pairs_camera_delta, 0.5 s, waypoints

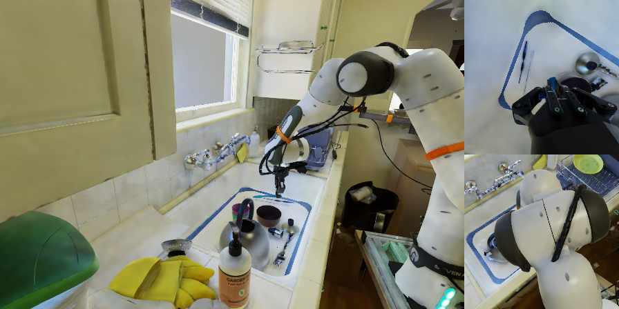R 222 193 1081, -1 92 40, -1 40 -92, 18. Camera 636, 3 -94 -33

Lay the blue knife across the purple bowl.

position x=-18 y=-1 z=-17 rotation rx=+0.5 ry=-25.0 rz=-8.2 grip=-18
